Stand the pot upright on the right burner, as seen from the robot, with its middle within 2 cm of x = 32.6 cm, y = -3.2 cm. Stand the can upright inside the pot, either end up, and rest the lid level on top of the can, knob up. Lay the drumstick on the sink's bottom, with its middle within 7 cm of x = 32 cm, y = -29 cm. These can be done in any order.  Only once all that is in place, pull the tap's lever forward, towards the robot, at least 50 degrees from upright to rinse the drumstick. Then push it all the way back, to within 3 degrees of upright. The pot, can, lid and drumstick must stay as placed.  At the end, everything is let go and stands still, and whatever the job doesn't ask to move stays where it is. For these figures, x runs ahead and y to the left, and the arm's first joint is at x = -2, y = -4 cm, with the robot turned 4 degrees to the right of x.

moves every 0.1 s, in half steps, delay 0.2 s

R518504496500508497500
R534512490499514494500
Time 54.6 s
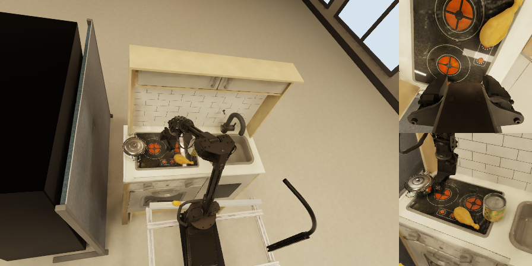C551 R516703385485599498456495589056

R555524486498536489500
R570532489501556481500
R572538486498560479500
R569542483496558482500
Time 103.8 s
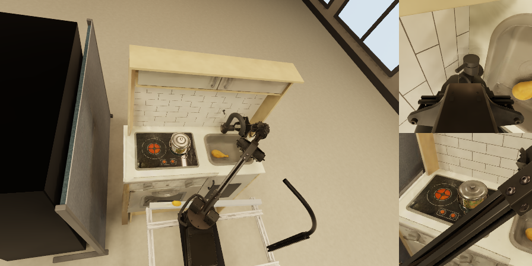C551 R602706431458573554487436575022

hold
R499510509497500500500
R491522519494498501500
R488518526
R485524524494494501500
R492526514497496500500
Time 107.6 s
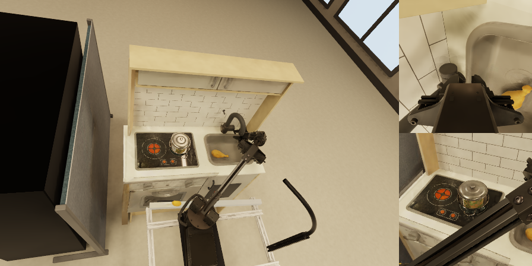C551 R603717427459573555488436576022

R479452539507496500500
R483458537506496502500
R478460541504496501500
R476466547506496499500
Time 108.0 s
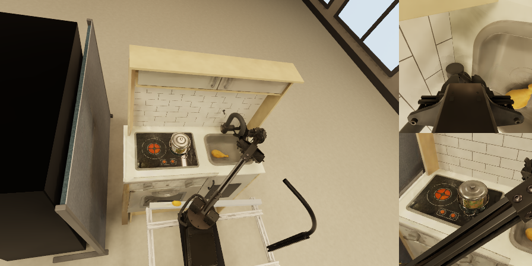C551 R603715430458574553489438578022

R470476545506494499500
R469486537503492500500
R470496528500492503500
R472498522500494503500
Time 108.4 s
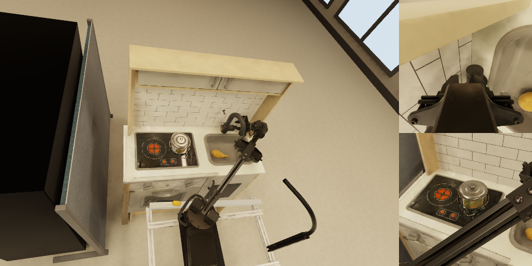C551 R603709437460573556488436576022

R472498514
R472496512
R475494511
R475496511
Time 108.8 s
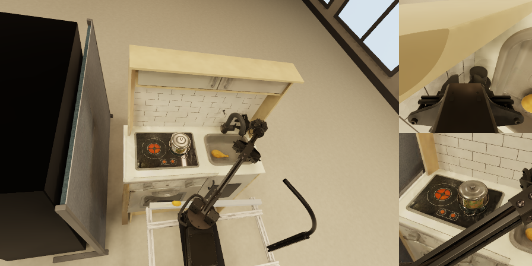C551 R603710438459573556489436576022

R475494511
R476496510
R480494508
R486496505
R490498503
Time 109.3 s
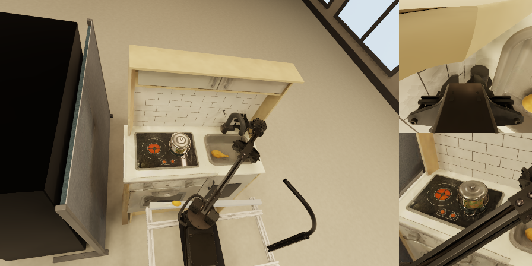C551 R602710439459573555488436576022

R490498503
R490500503
R492498504
R496498502
R494498501
R493498503
R496502502
R496502502
R496500502
hold
R507482493501500498500
R518464486505500496500
R526460474504500498507
R541452468504504498507
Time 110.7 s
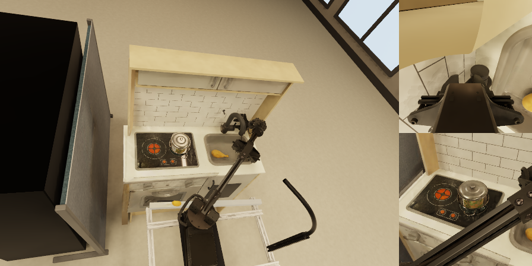C551 R601709438459573554487437576022

R562460456504508498505
R583470444504510498500
R583482444500512500500
R584490445500514500500
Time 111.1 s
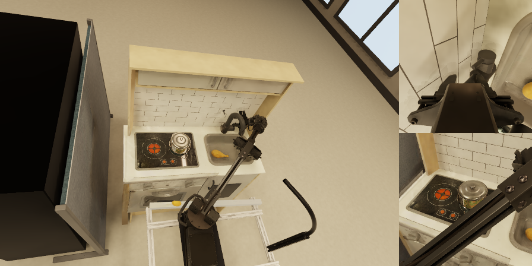C551 R597703436455573552482436574029

R571494460501512498500
R554496473501512498500
R548496478501512498500
R550496479501512498500
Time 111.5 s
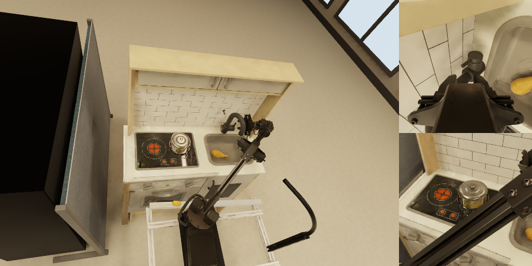C551 R603702431455573552483436575029

R550494479501512498500
R548496478501512498500
R540496482501510498500
R525498489
R511500495
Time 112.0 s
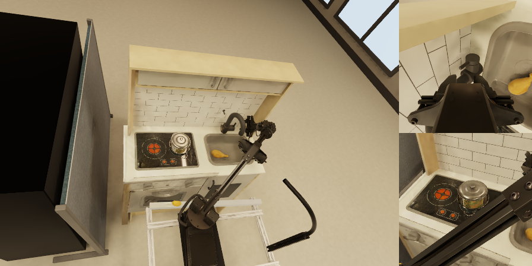C551 R606701429457573553485436576029

hold
hold
hold
hold
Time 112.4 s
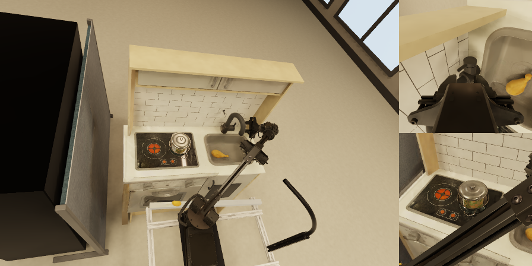C551 R609701428458573554487436576029

hold
hold
hold
hold
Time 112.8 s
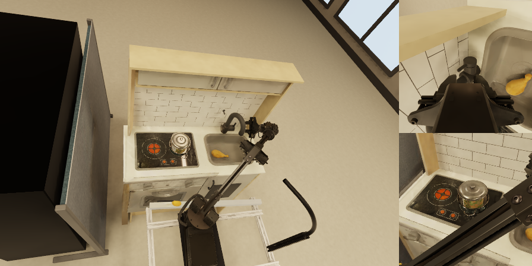C551 R609701428458573554487436576029

hold
hold
hold
hold
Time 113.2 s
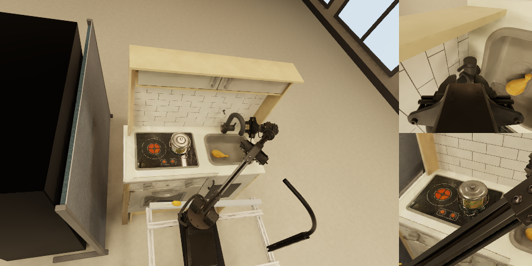C551 R609701428458573554487436576029

hold
hold
hold
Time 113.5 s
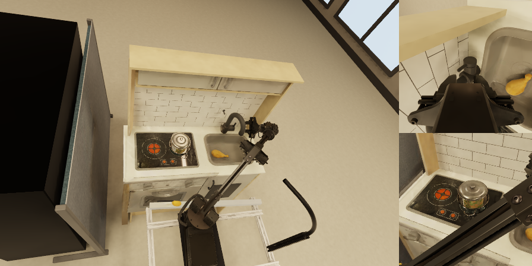C551 R609701428458573554487436576029

hold
hold
hold
hold
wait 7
done
